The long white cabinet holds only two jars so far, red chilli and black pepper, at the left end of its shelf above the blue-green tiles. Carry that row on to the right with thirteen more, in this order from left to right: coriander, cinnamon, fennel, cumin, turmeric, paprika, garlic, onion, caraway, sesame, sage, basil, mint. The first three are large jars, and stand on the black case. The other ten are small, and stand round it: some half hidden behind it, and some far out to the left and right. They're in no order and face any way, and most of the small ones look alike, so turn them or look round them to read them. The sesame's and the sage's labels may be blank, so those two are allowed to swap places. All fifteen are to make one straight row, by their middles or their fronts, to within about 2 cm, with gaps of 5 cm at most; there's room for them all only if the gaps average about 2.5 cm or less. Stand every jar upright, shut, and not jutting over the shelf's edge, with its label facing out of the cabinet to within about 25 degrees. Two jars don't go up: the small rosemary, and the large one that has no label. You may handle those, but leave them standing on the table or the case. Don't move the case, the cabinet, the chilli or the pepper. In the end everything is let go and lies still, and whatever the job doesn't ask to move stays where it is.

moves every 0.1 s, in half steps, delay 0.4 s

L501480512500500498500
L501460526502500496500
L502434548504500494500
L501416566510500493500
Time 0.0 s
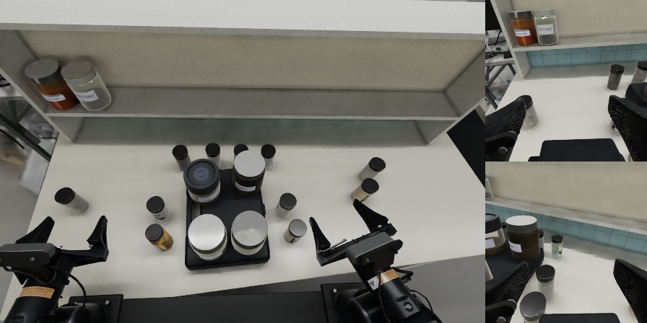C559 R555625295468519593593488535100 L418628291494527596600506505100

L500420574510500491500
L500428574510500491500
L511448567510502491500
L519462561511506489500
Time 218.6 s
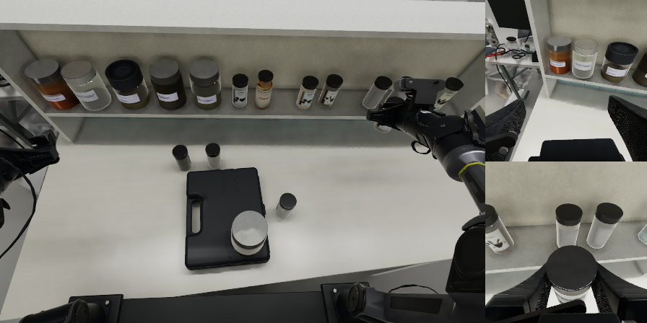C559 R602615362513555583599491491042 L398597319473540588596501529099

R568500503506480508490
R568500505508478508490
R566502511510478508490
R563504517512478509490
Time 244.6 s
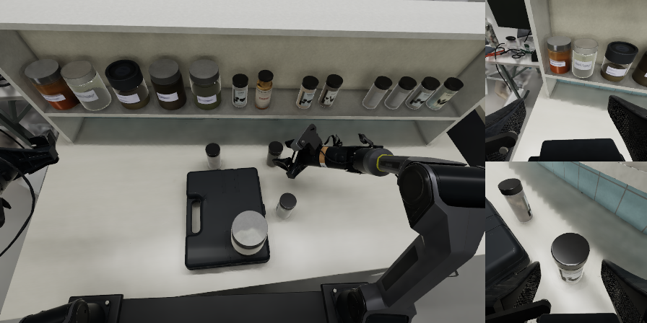C559 R536654351433559545556500583070 L398597319474540588596501528099

R488506505
R490504503
R492502504500498500460
R494500502500498500460
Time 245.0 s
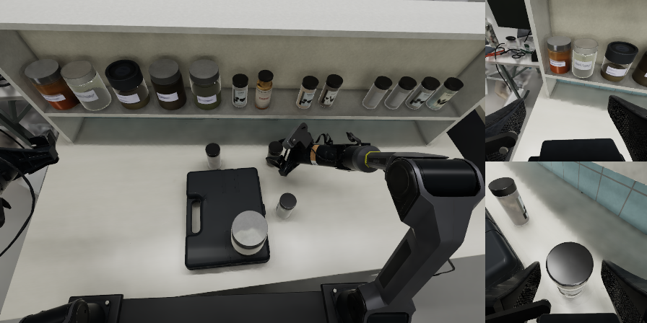C559 R532657354433559545556500583070 L398597319474540588596501528099

R496500500500498500460
R496500498500498500460
R494500498500498500460
R496500498500498500460
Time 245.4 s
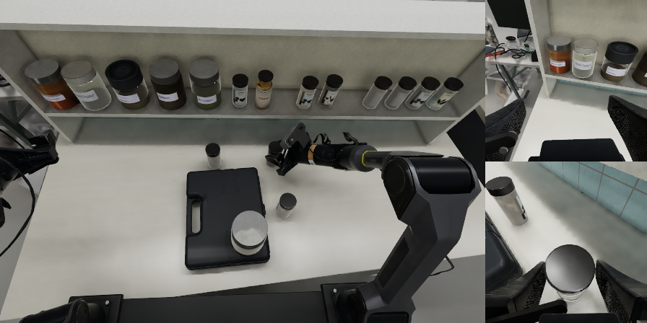C559 R530658355433559546556500583050 L398597319474540588596501528099

R496484498
R498470498
R498446498
R498424502504500502490
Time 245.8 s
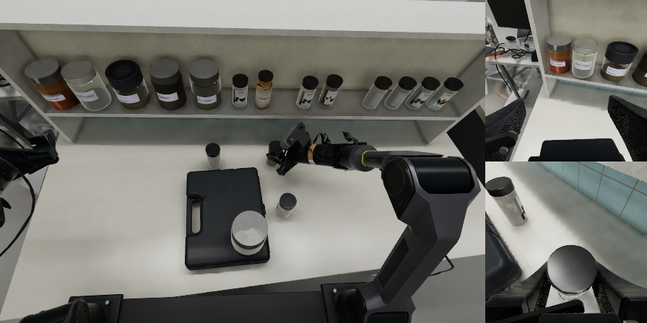C559 R530658356433559546556500583043 L398597319474540588596501528099

R500438502
R500460502
R498480500
R498486500
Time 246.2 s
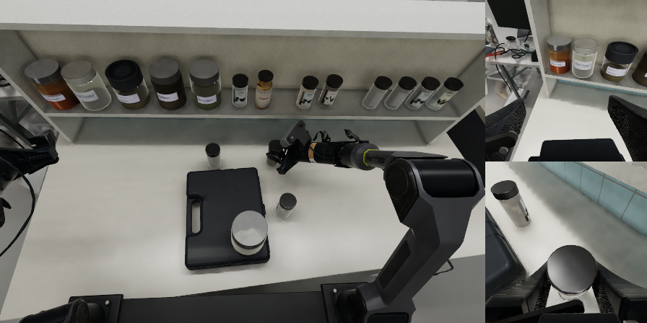C559 R530656355433560544555500583043 L398597319474540588596501528099

R498486500
R498484500
R498486500
R498492500
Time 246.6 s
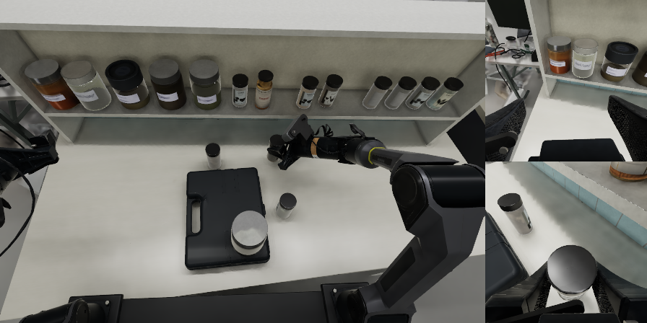C559 R530650355433559545555500583043 L398597319474540588596501528099

R498496500
hold
hold
hold
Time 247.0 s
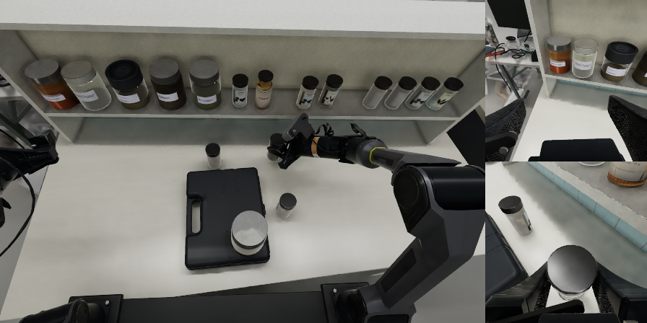C559 R530648356433559546556499583043 L398597319474540588596501528099

hold
hold
R516494505502512500490
R532488508504524498490
R552480511506538498490
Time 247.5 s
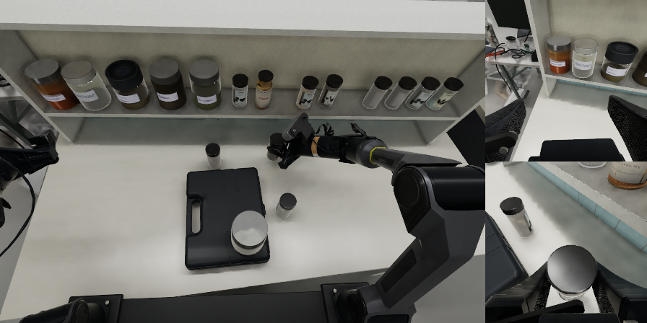C559 R530648355432558545555499583043 L398597319474540588596501528099

R566478511506546496490
R575476512506552494490
R583474512506554494490
R588474510506554494490
R588474508504554496490
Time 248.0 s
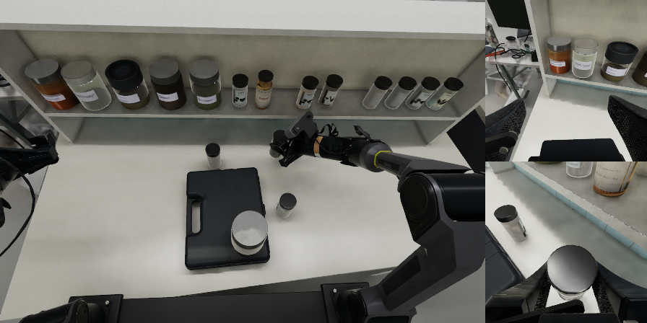C559 R533644356437556554564498577043 L398597319474540588596501528099

R590472505502554496490
R590470503500554498490
R590470499498552498490
R588470496498548498490
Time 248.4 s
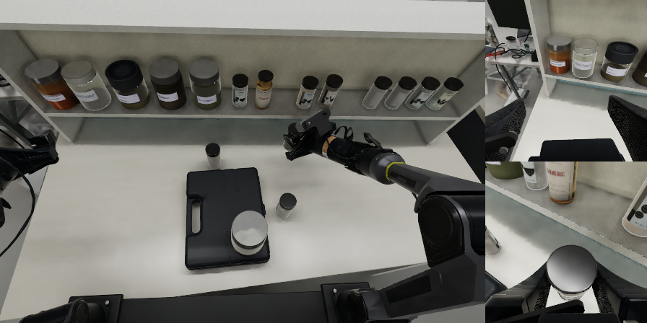C559 R543638358455553572582493556043 L398597319474540588596501528099

R586470494494546500490
R584470494492544502490
R586464496492544504490
R588458498492542504490
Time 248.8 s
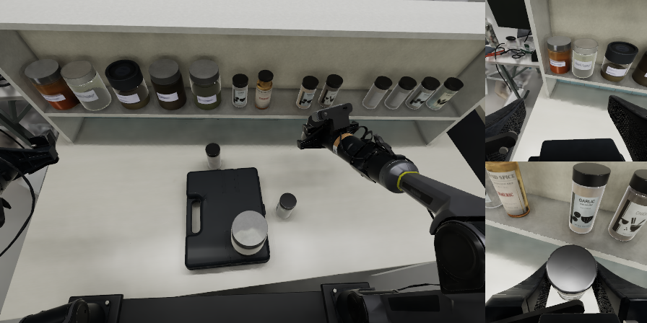C559 R555631360475551582594492533043 L398597319474540588596501528099

R586458498490538505490
R586460496490534507490
R578466502488528507490
R570470512490522509490
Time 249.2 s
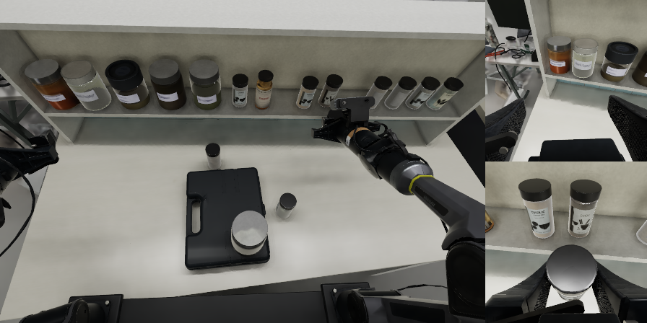C559 R568624360497552585599493508043 L398597319474540588596501528099

R550482533492516506490
R537498552492510504490
R521516567492504502490
R512524573492502500490
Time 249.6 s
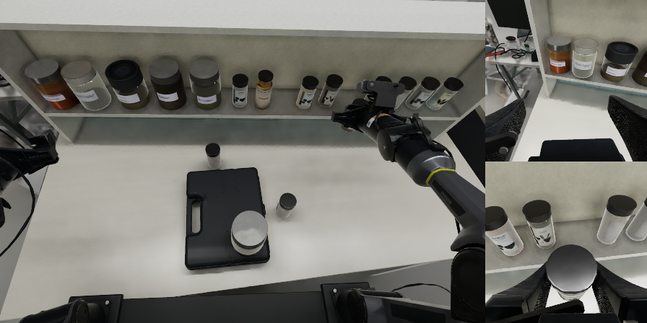C559 R581615361510555583599498489043 L398597319474540588596501528099

R508524548492500500490
R504524544494500500490
R504524542
R504524546
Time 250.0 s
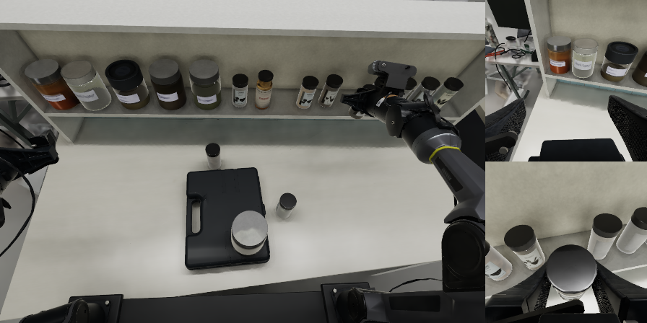C559 R586612369513556582599500484043 L398597319474540588596501528099

R502522532
R501524524
R499524520
R499524520
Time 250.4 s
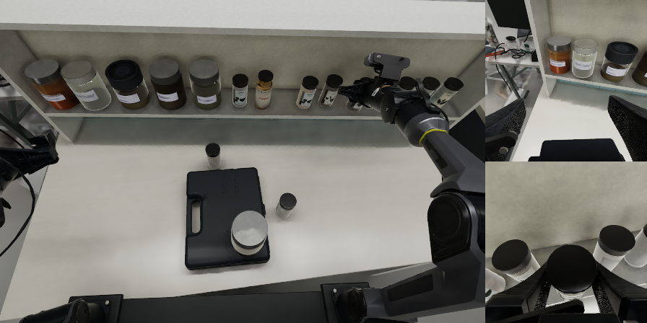C559 R587614378513557581599500484043 L398597319474540588596501528099

R499524518
R499524516
R497522516
R497522516
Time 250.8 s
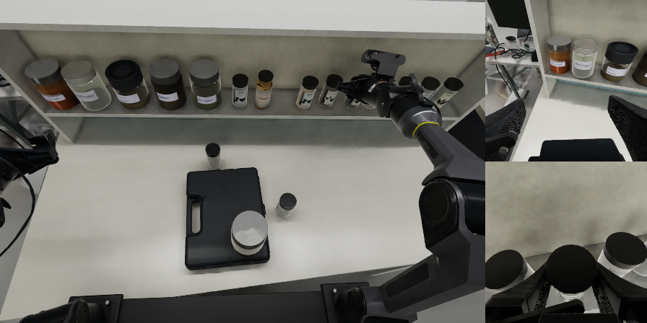C559 R588616383514557581599501483043 L398597319474540588596501528099

R497518514
R500514508
R500512504
R498510502
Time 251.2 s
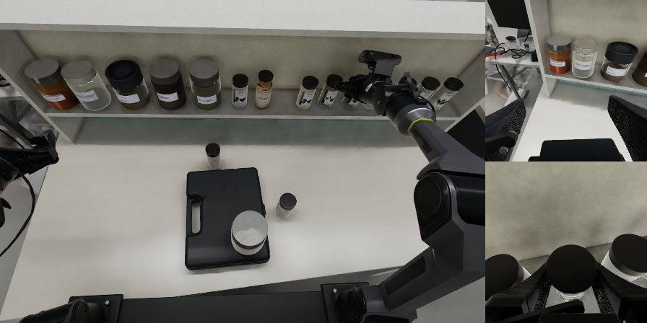C559 R588618386514558581599500483043 L398597319474540588596501528099

R498510502
R500510502
R500508500
R500506500
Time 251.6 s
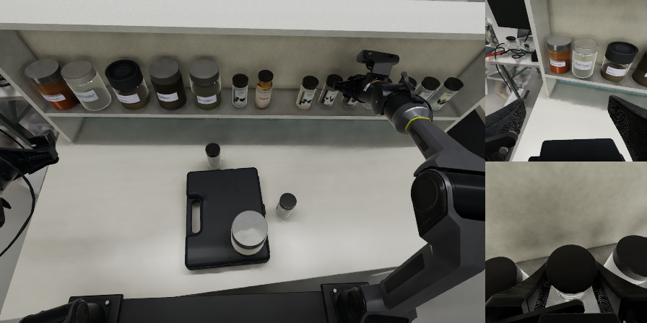C559 R587619387514558580599500483043 L398597319474540588596501528099

hold
hold
hold
hold
